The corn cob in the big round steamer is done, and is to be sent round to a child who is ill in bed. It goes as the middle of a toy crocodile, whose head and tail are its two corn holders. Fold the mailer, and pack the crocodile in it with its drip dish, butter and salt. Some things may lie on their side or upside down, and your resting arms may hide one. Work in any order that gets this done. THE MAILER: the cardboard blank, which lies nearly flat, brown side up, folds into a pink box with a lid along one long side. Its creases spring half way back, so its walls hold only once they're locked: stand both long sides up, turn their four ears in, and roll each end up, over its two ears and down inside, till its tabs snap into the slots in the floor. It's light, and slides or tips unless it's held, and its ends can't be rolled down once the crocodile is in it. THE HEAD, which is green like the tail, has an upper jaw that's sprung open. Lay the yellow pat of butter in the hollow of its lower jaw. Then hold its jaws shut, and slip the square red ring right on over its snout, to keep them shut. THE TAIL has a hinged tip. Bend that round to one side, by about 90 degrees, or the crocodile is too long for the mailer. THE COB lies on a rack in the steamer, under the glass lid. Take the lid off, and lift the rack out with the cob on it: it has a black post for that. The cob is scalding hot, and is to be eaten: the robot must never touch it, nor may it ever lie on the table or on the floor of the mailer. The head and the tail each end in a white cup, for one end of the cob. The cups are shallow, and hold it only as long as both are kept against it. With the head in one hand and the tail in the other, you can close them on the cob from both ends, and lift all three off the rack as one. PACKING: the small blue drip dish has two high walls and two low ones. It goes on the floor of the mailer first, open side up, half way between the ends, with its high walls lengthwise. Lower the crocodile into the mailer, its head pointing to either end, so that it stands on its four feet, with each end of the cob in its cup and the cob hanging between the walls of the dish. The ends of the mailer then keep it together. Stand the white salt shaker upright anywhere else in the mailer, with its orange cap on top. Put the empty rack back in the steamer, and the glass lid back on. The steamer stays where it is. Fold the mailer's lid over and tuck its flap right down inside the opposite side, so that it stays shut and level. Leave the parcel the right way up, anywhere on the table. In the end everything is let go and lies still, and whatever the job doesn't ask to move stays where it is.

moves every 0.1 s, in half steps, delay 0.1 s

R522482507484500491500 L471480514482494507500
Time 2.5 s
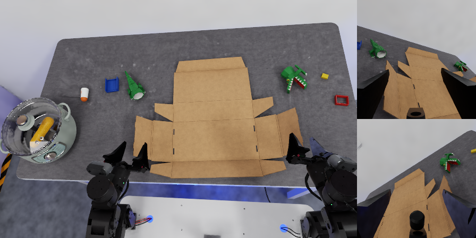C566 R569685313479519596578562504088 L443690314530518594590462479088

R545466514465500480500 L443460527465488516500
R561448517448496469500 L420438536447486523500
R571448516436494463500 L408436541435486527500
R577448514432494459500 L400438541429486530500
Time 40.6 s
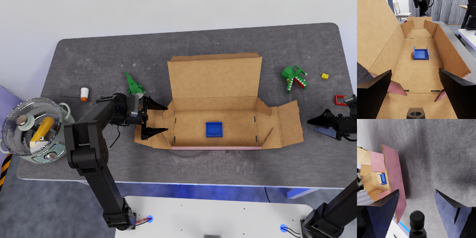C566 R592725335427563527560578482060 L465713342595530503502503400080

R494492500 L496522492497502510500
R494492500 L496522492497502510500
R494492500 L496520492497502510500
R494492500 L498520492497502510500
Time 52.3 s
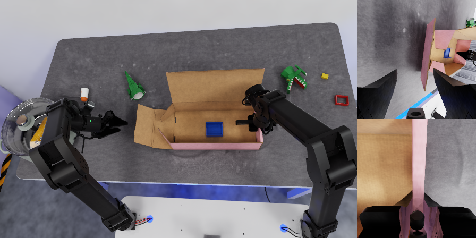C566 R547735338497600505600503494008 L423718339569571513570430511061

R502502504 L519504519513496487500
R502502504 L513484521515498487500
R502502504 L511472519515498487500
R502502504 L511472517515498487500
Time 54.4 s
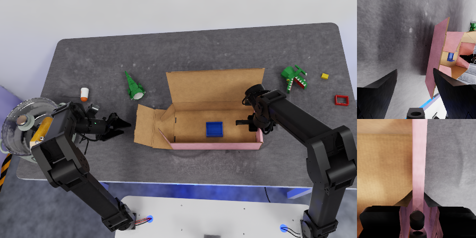C566 R547735338497600505600503494008 L424721340570570515569429512061

R502502504 L509480512509498489500
R502502504 L504488508508500494500
R502502504 L502492504
R502502504 L502494504
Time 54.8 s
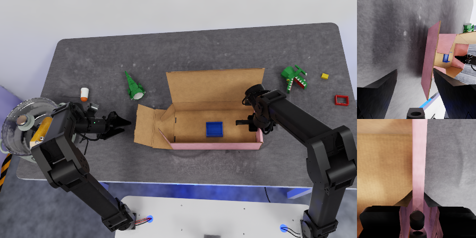C566 R547735338497600505600503494008 L425719341572567518567426510061

R502502504 L502494504
R502502504 L502494504
R502502504 L502494504
R502502504 L502494504
R502502504 L502496502
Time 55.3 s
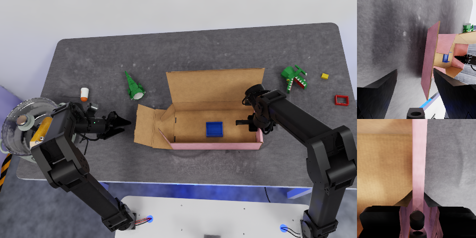C566 R547735338497600505600503494008 L425719341572567518566426509061

R502502504
R502502504
R502502504
R502502504
R502502504 L520516501
R502502504 L540534502
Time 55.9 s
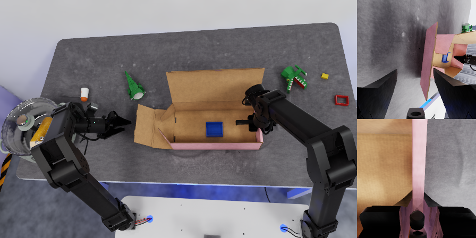C566 R547735338497600505600503494008 L426719342572567519566426508061

R502502504 L556518501501500490500
R502502504 L560492503503500482500
R502502504 L562474503505500476500
R502502504 L564472501503500474500
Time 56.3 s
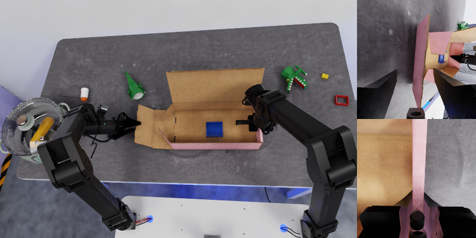C566 R547735338497600505600503494008 L436720342577561519561421506060

R502502504 L564474499503500474500
R502502504 L566474499503500476500
R502502504 L566476501503500478500
R502502504 L568474500503500478500
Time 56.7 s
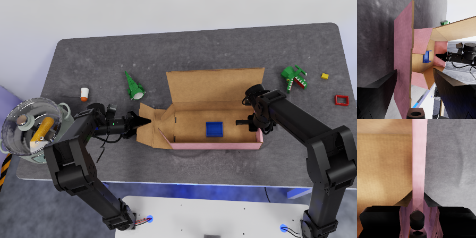C566 R547735338497600505600503494008 L449715341586547520547412503060

R502502504 L564488501501500486500
L560500501500500492500
L560512501496500494500
R488502499 L566520495494502496500
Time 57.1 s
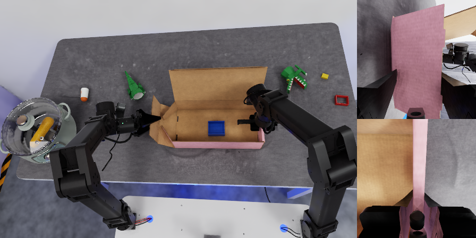C566 R550735338501600505600500492008 L458712343588540524542409499061

R480502497500498506493 L550522489492502498500
R478502497500498508493 L525520489490502501500
R478502497498498506493 L510506501493498512500
R478502497498498506493 L518506501491496526500
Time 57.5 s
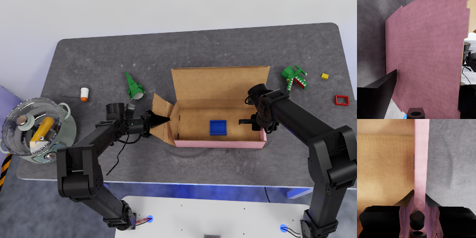C566 R551735339501600506600499492008 L465714341589541521542409501061

R478502497498498506493 L524508501490496537500
R478502497498496506493 L524512499488496537500
R478502497498496506493 L518516497486498539500
R478502497498496506493 L514520497486498541500
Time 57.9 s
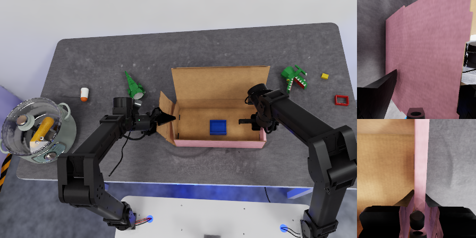C566 R551735339501600506600499492008 L469714342579558520558419503061

R478502495498496506493 L512522497486500543500
R478502495498496506493 L510522497486500545500
R478502497498496506493 L506526496488502545500
R480502497498496506493 L500526496492502542500
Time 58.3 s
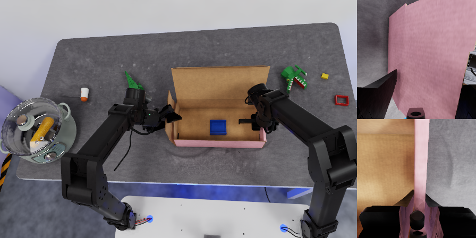C566 R551735339501600506600499492008 L474715342561578513578438505061

R478502495498496506493 L496526494492504542500
R478502495498496506493 L494526494492504542500
R478502497498496506493 L492526494492504542500
R480502497498496506493 L492524494492504542500
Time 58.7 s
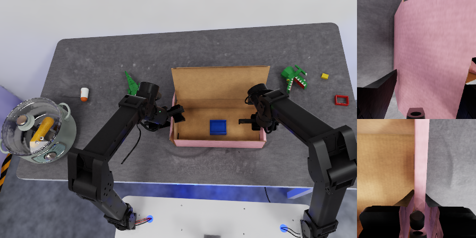C566 R551735339501600506600499492008 L475717341545589509589455502061

R480502495498496506493 L492524494494504542500
R478502495498496506493 L492522494496504540500
R480502495498496506493 L492520494498506540500
R480502495498496506493 L492518496498506540500
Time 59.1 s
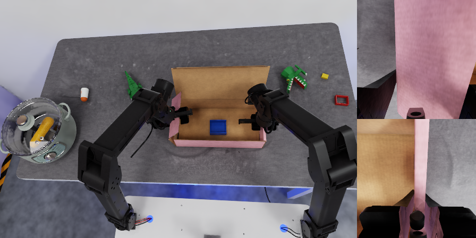C566 R551735339501600506600499492008 L475721341520598505598480498061

R478502495498496506493 L492516496500504540500
R480502495498496506493 L492516496500504540500
R480502495498496506493 L492512496499502528500
R478502495498496506493 L492506498499500514500
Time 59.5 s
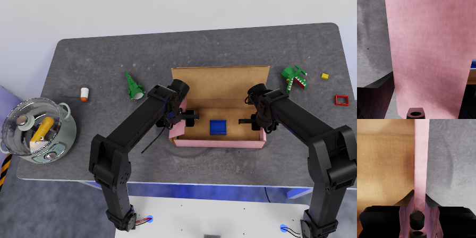C566 R551735339501600506600499492008 L475724340501600505600500493061

R478502495498496506493 L492504500500498506500
R480502495498496506493 L494504500
R480502497498496506493 L494504502
R478502495498496506493 L494504500
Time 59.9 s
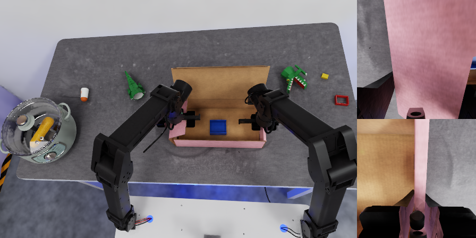C566 R551735339501600506600499492008 L475724340498600504600502492061

R478502495498496506493 L494504500
R480502495498496506493 L494504500
R480502495498496506493 L494504500
R480502495498496506493 L494504500
R480502495498496506493 L496502502
R478502495498496506493
R480502497498496506493
R482502495498496506493
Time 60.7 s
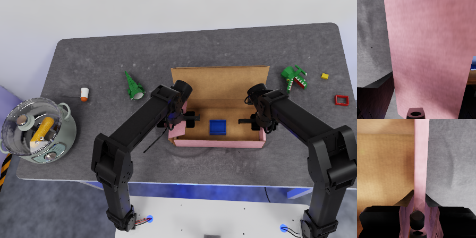C566 R550735339501600506600500492008 L474724340496600505600504493061

R482502495498496506493
R482502495498496506493
R484502495498496506493
R482502495498496506493
R482502495498496506493
R484502495498496506493
R482502495498496506493
R482502495498496506493
R482502495498496506493
R484502495498496506493 L492512500500500498465
R482502495498496506493 L482526501500500498465
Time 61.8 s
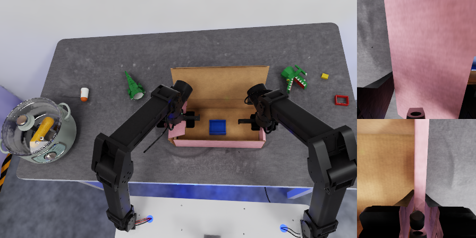C566 R550735339501600506600500492008 L473724340496600505600505493058

R482502495498496506493 L488524503500500498468
R484502495498496506493 L492528500498500498468
R484502495498496506493 L500530500498500494468
R482502495498496506493 L502532500497500490490
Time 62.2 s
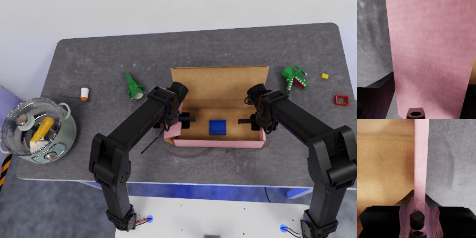C566 R550735339501600507600500492008 L467727341490599506599510493057

R482502495498496506493 L516526499497500486490
R484502495498496506493 L526524497497500484490
R482502495498496506493 L532526496497500482490
R482502495496496506493 L532530496497500482490
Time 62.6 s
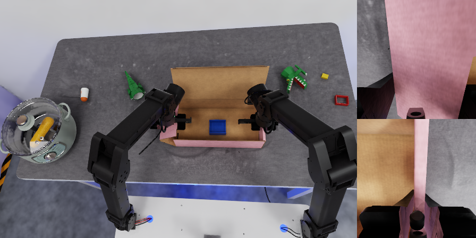C566 R550735339501600507600500492008 L464729341488599506599512493055

R484502495496496506493 L538530496497500480490
R484502495496496506493 L540530496497500480490
R482502495498496506493 L546526496497500478490
R482502495498498506493 L550522495497500476490
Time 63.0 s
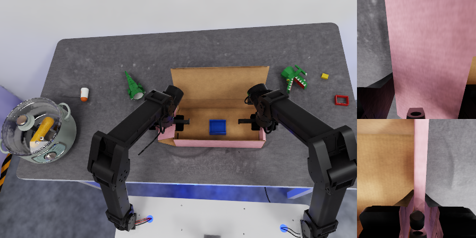C566 R550735339501600507600500492008 L461732341485599507599515494055

R482502495498498506493 L552518495497500474490
R482502495498498506493 L552518495497500474490
R482502495498498506493 L552518495495500474490
R482502495496498506493 L552518495495500474490
R482502495498498506493 L552518495497500474490
R482502495498498506493 L552518495497502474490
R482502495498498506493 L552518495495502474490
R482502495498498506493 L552518495495502474490
R482502495498496506493 L552518495495502474490
R482502495498498506493 L552518495495502474490
R482502495498498506493 L552518495495502474490
R482502495498498506493 L552518495495502474490
R482502495498498506493 L500500500500500500490
R482502495498498506493
R482502495498496506493
R482502495498498506493
R482502495498498506493 L502502500500500500520
R482502495498498506493 L502502500500500500520
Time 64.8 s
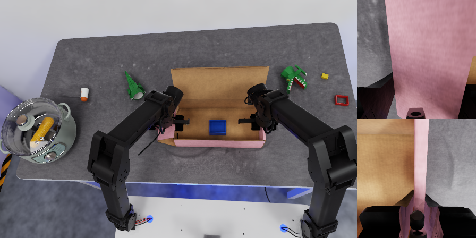C566 R550735339501600507600500492008 L462732341485599507599515494057

R482502495498496506493 L500502500500500500515
R482502495498496506493 L496502498
R482502495496498506493 L494502498
R482502495496498506493 L494502498
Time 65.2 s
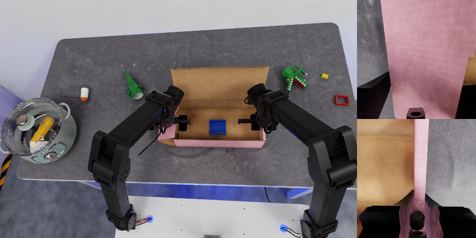C566 R550735339501600507600500492008 L463732341487599507599514494074

R482502493498498506493 L494502496
R484502493498498506493 L494462494
R484502493498498506493 L496422492
R484502493496496506493 L495402490498500500500
